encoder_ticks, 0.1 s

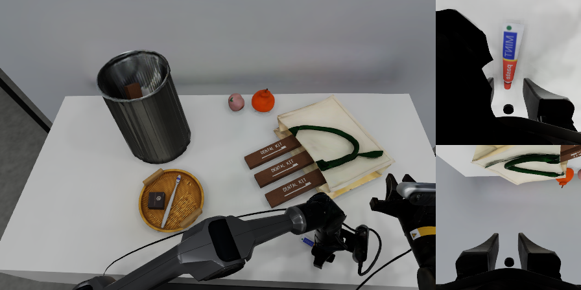R joints -11 55 -9 -9 -20 6, 276 -317 273, 95 -5 -31, 6 100 1, 26. L joints -67 159 -132 -14 61 57, 183 -218 21, -13 -22 -97, 89 -45 -2, 39. Camera -9 7 851, 54 10 -84, 7 -99 -8
1918,2669,1942,1949,1815,2115,26,1286,3854,545,1889,2740,2692,39

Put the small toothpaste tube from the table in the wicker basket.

1918,2669,1942,1949,1815,2115,27,1285,3858,545,1895,2734,2689,9
